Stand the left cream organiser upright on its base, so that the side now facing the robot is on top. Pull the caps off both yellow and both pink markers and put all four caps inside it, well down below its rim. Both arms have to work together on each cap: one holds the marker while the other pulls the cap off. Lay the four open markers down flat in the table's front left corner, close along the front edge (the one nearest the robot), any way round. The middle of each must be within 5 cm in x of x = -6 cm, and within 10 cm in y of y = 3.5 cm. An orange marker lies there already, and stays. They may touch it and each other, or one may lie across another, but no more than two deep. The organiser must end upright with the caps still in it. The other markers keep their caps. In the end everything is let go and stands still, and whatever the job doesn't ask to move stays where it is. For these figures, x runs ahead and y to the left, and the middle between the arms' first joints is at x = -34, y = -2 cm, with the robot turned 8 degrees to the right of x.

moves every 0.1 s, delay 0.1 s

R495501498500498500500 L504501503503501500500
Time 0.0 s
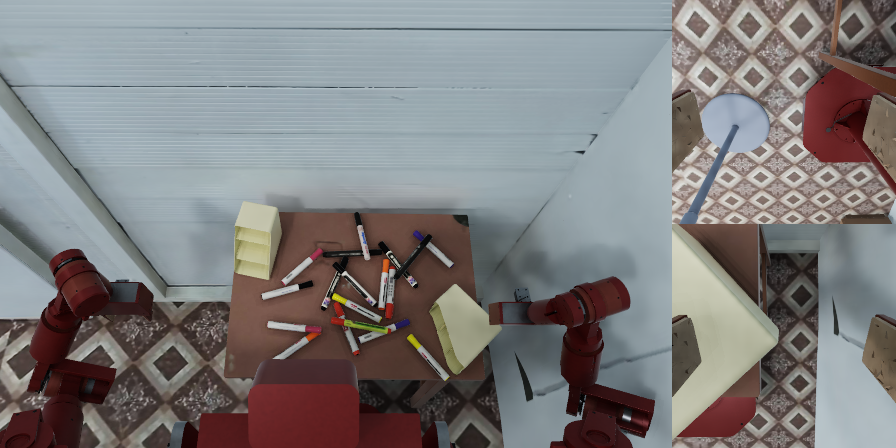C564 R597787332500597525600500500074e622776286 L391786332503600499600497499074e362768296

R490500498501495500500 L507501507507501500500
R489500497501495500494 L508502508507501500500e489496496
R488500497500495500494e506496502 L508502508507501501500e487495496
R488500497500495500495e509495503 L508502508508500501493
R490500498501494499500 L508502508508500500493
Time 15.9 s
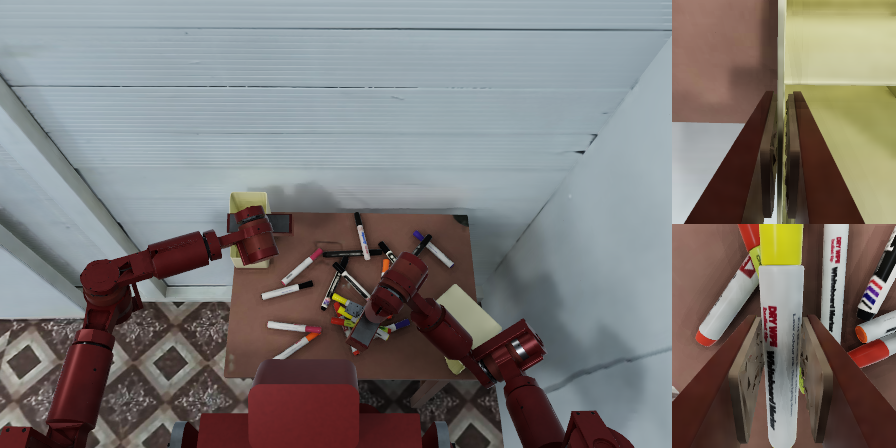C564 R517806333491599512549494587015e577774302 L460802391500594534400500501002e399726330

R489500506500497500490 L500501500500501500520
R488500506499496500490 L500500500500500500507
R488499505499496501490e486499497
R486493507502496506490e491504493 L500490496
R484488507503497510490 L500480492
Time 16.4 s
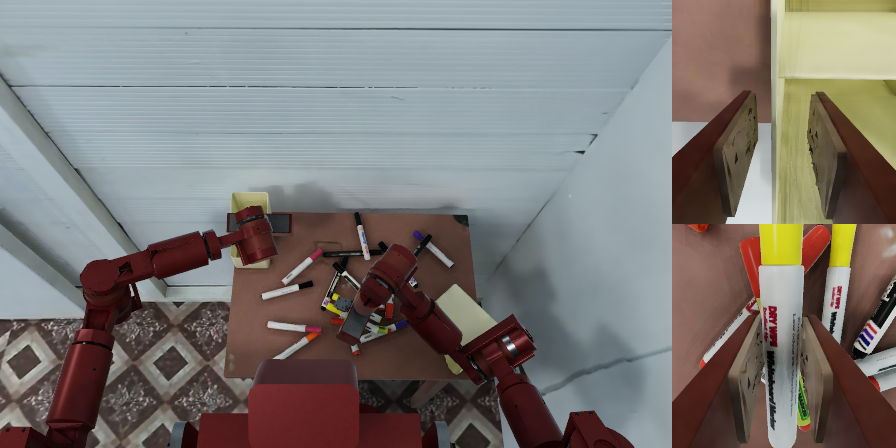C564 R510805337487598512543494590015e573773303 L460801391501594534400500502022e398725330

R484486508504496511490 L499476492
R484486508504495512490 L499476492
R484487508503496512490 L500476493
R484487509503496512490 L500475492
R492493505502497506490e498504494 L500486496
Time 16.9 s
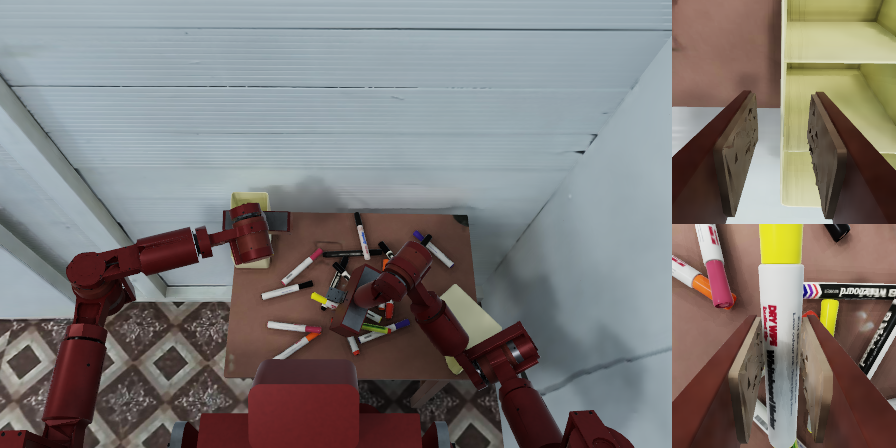C564 R501797342465592517536497593015e574775301 L460788386501594534400500502022e395720331

Re496503495 L500497500
hold
hold
hold
L500500495494494500500
L500500491489488500500
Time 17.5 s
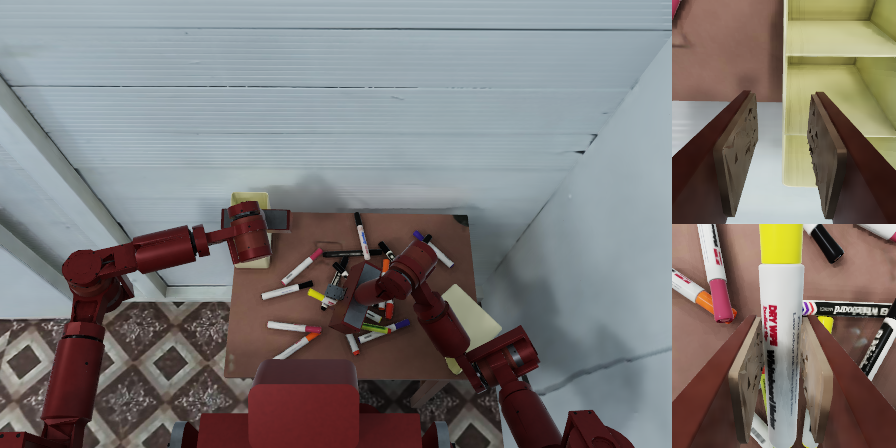C564 R501797342463591517536497593015e574775300 L459787385499595530400500498022e397718331

L501500491488487499500
L502500491488488498500
L502500490488487498500
Re496502495 L502499490488487497500
Re495503495 L502499490488487496500
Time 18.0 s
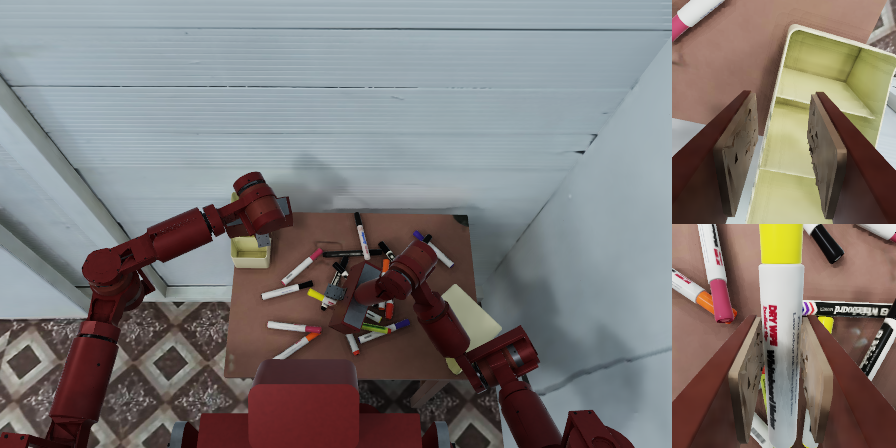C564 R501797342463591517536497593015e573775299 L460787380498600507404500473022e405717331

L502500490488487496500
L502500490488487495504
L502500490488487495500
L502500490488487494500
L503499490490488493500
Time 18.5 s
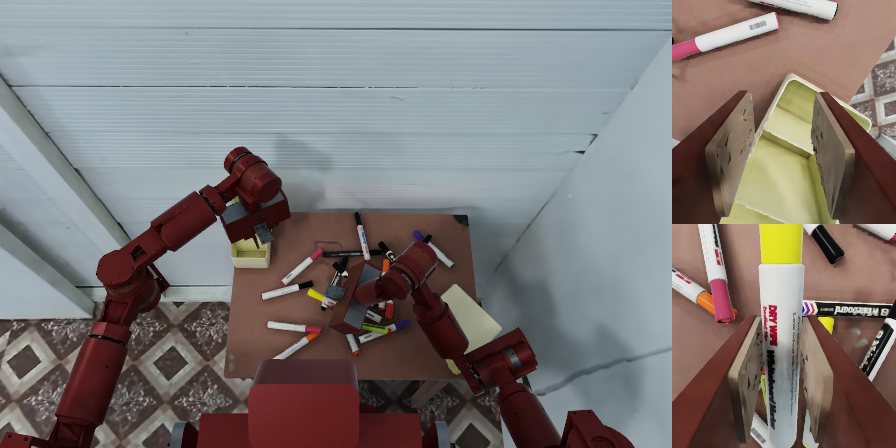C564 R501797342463591517536497593015e573776299 L460786375508599486413500450025e409717330

L502499491490487493500
L501500491489487493500
L502500491490487492500
L502500491491487491500
R496500501500499501490 L501500491491487491500
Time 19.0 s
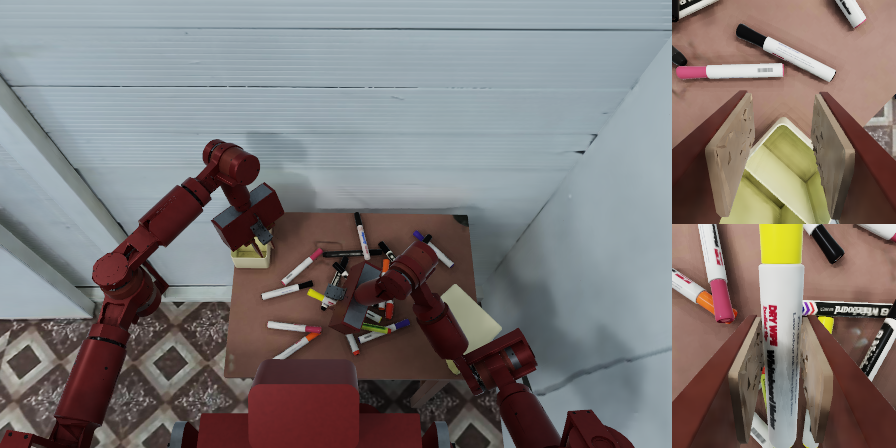C564 R501797342463591517536497593015e572776298 L462786370527592472428500431025e404721330

R493500503501498502490 L501500492491487491500
R491501505501497503490 L501500492492487490500
R489501506500496504490 L501500491493487490500
R489501505500496504490 L500500492493487490500
R489501505500496504490e495501497 L500500492493487489500
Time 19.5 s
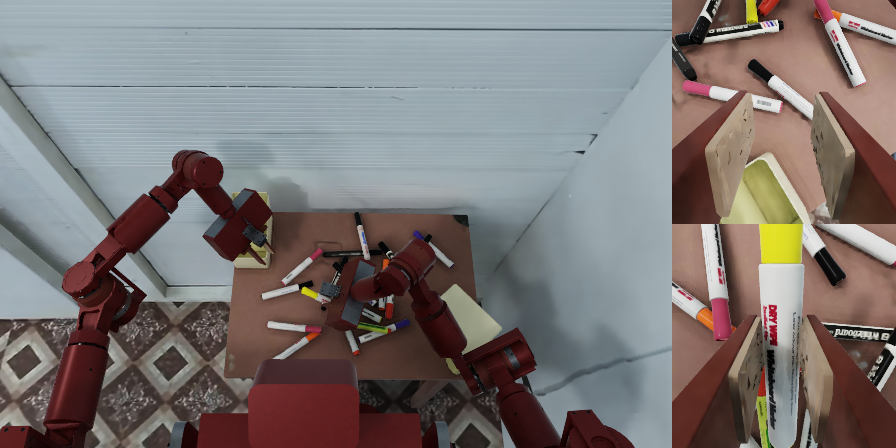C564 R496797344457589516530498595015e572776298 L463786366551580468447500415025e388730328

R489501506500496504490e494500498 L500500492494487489500
R488501505500496504490 L500500492495487489500
R493500503500497502490 L500501496497492493500
R494500503500498502490 L500501496498493493500
R492501504500497503490 L501499494497491492500
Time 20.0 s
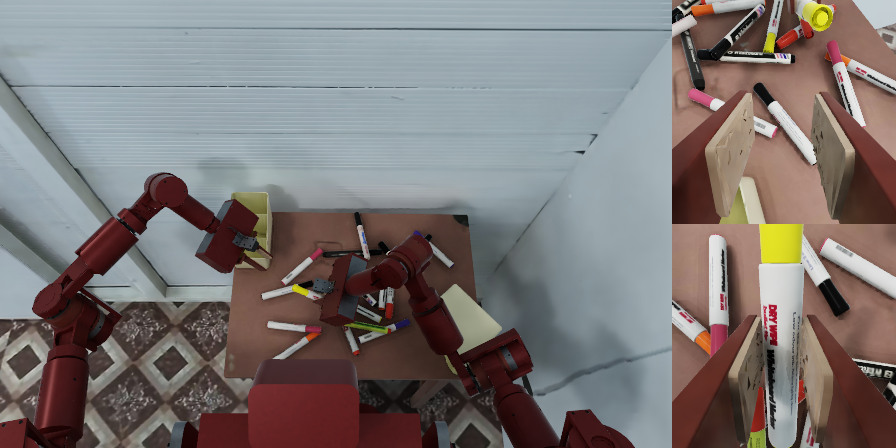C564 R491798347451586512524499597015e570776298 L464785362570567475465501406025e373740322

R493501503500497502490 L499501495497492493500
R494500503500498502490 L501500496498493493505
R493500504500498503490 L501500495498492493505
R494501503500498502490 L500501495498492493500
R495500502 L500501497499495495500
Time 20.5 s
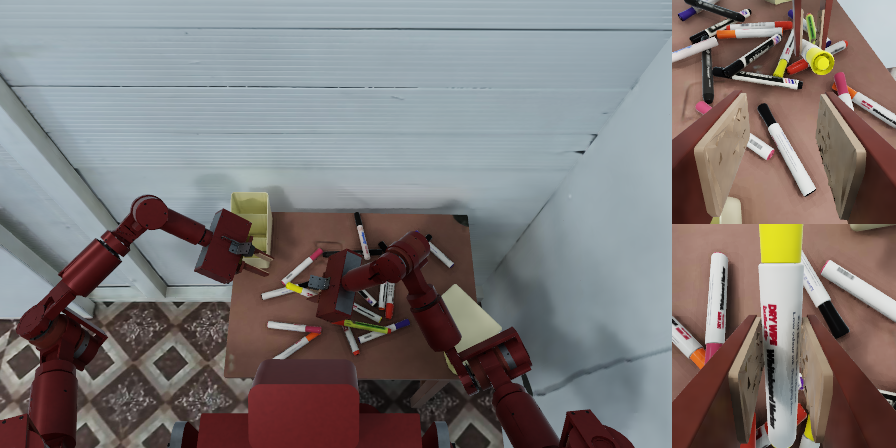C564 R488798348447584510519500598015e569775299 L464785360581556483480500402030e365747315

R493496504 L500497493499498498500
R491493505 L500493489
R489492505 L500492489
R489492505 L501493490
R494495503 L501496494
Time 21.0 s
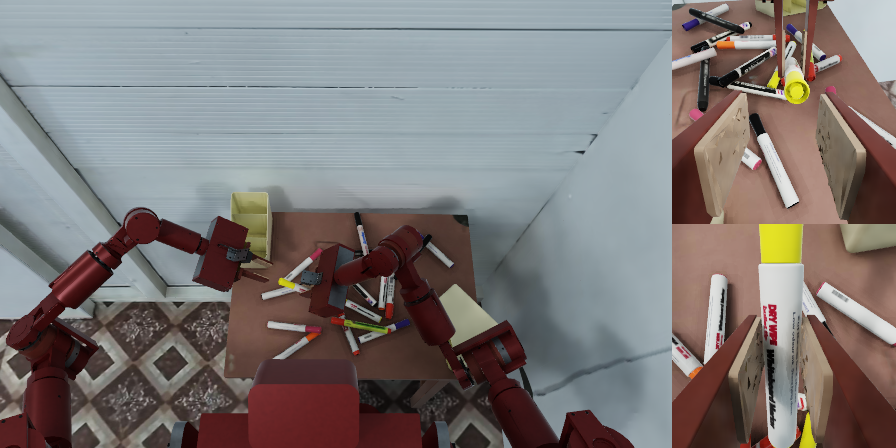C564 R483795351447584510519501598015e566772301 L464782355582554484481499402030e360750312

R498498501 Le500505497
Le501505498
hold
hold
hold
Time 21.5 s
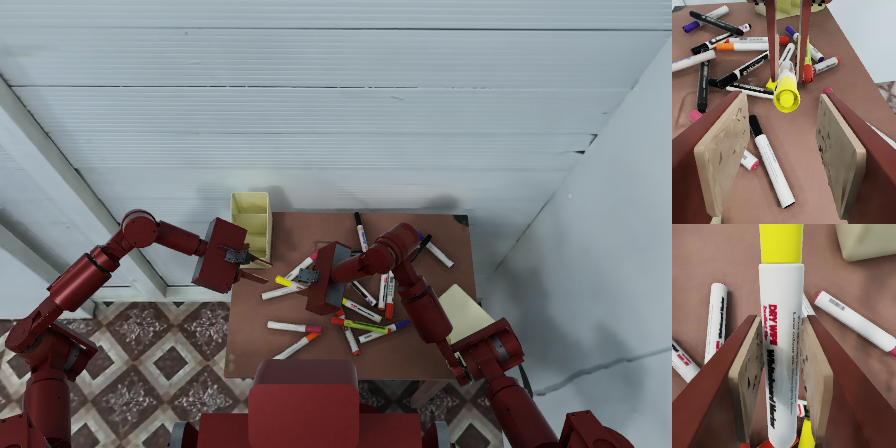C564 R482795351447584510519500598015e565771302 L464781355582555485482500402030e360751311

L504504498
L507507497
L509508497
L510508497501500499500
L510507497
L510507497
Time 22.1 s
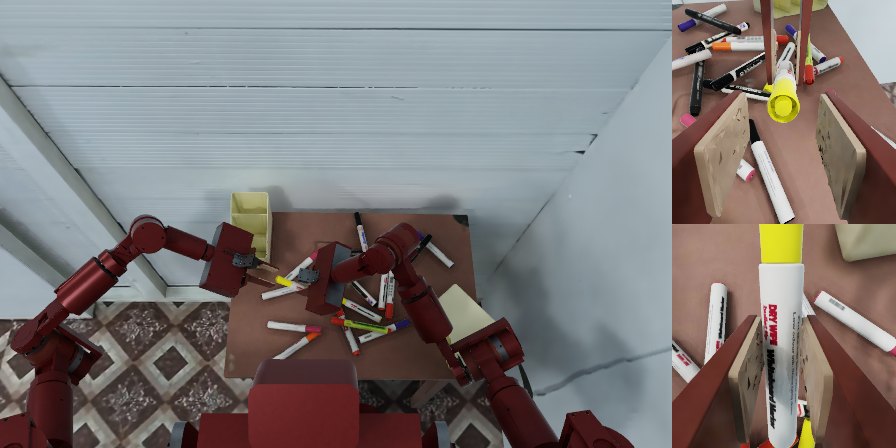C564 R482795351447584510519500598015e565771302 L468785353583554485482500402030e362753310

L510507498
L510507498
L507504498
L504502499
L504503499
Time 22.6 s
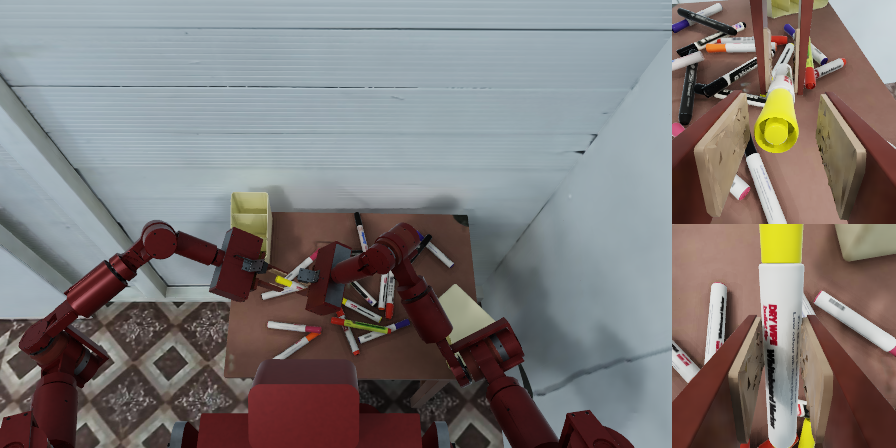C564 R482795351447584510519500598015e565771302 L473788352583554485482501402030e364754310

L503502499500500500470
L501501500500500500470
L500500500500500500486
L500500500500500500486
L500500500500500500486
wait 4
L495497501
L490493502
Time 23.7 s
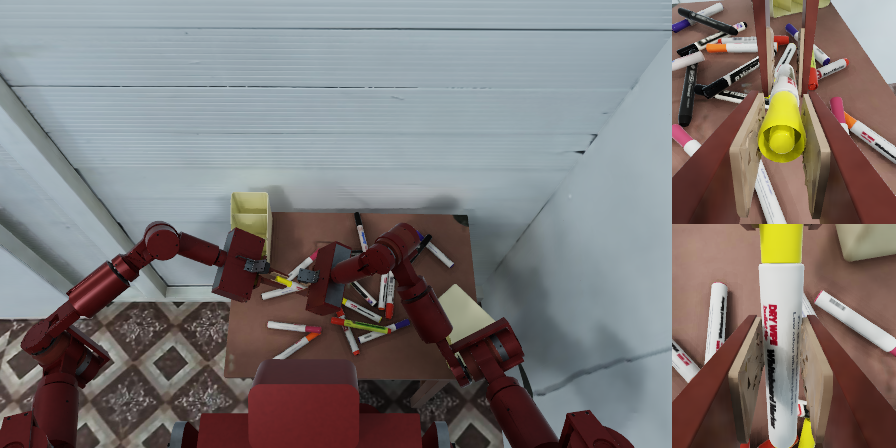C564 R482795351447584510518501598015e565771302 L473788352583554485482501402015e364754310

L481487503
L473483505
L483490504
L497498501
hold
